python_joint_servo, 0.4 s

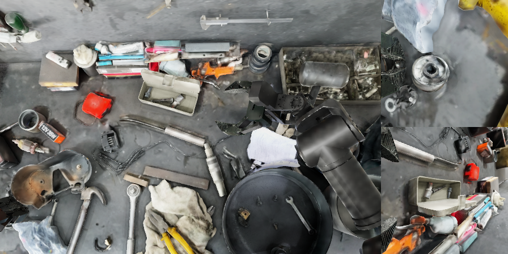R joints -23 -29 31 -96 -6 33 51, 490 -35 82, 25 75 -62, 95 -32 0, 87. L joints -36 104 -81 -108 -127 -20 22, 238 518 28, 18 -16 -97, 64 77 0, 12. Camera 231 50 990, 22 -1 -98, -4 -100 0
right.servo_j([-0.398, -0.499, 0.548, -1.680, -0.097, 0.580, 0.884])
right.gripper.move(0.087)
left.servo_j([-0.632, 1.807, -1.414, -1.885, -2.222, -0.357, 0.378])
left.gripper.move(0.012)

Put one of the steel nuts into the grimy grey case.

left.servo_j([-0.659, 1.980, -1.364, -1.998, -2.205, -0.368, 0.456])
left.gripper.move(0.000)
